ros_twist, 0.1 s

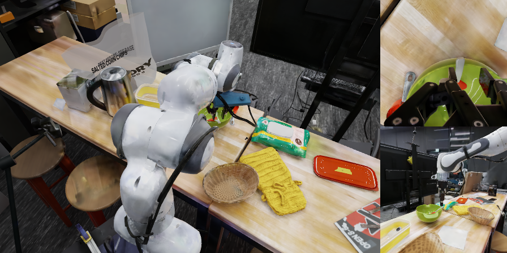R 498 240 120, -3 5 -100, -84 53 5, 37. Camera -95 -254 860, 45 52 -73, 75 -66 0

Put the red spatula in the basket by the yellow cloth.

twist: {linear: {x: 0.017, y: 0.029, z: 0.000}, angular: {x: 0.01, y: 0.00, z: 0.10}}
gripper: {position: 0.036}
